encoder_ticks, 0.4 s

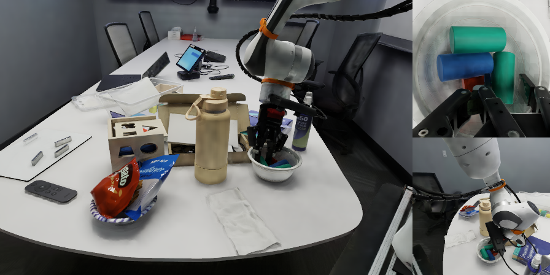R joints -20 23 0 -131 28 132 -19, 423 -80 42, -20 44 -88, 45 83 32, 38. Camera 71 569 457, 60 -67 -44, -73 -68 3
1826,2314,2047,553,2367,3547,1836,38

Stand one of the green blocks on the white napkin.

1826,2325,2049,555,2371,3570,1817,34
